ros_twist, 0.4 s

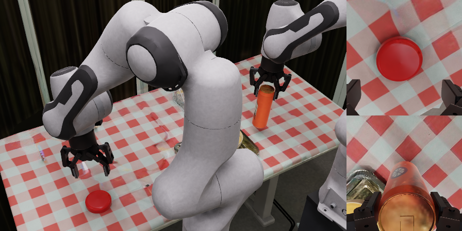R 378 -224 176, 1 5 -100, -71 -71 -4, 51. L 365 412 113, -22 -3 -97, -51 -85 15, 85. Camera -538 626 1059, 69 -37 -63, -47 -88 0

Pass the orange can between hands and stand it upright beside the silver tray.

right_twist: {linear: {x: 0.002, y: -0.001, z: -0.001}, angular: {x: 0.01, y: 0.00, z: 0.00}}
right_gripper: {position: 0.011}
left_twist: {linear: {x: -0.053, y: 0.073, z: -0.101}, angular: {x: -0.03, y: -0.32, z: -0.52}}
left_gripper: {position: 0.085}
